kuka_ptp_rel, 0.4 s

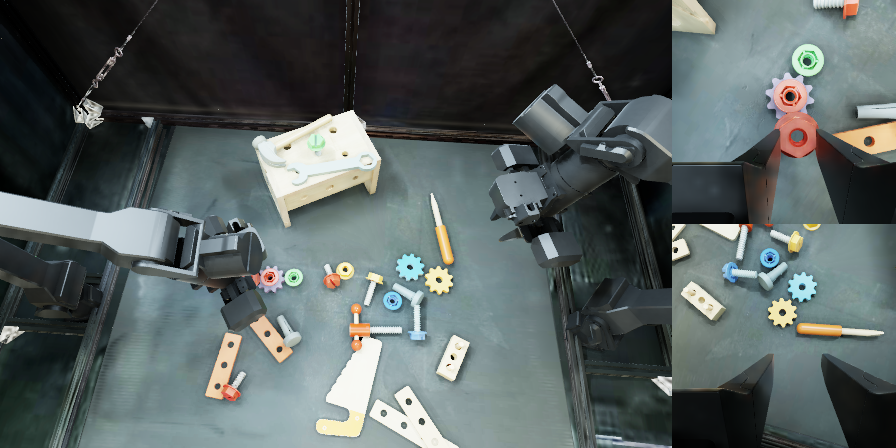R joints -27 71 71 -79 -16 -53, 109 -260 193, -9 33 -94, 97 25 -1, 33. L joints -13 86 57 -44 -10 -28, 43 150 80, 19 -28 -94, -85 -53 -1, 21. Camera -182 -18 793, 43 2 -90, 5 -100 0

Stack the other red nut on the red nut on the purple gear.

R: GRIP(33.6)
L: PTP_REL {A1 1.00, A2 2.06, A3 0.55, A4 1.66, A5 0.26, A6 0.90}
L: GRIP(17.0)
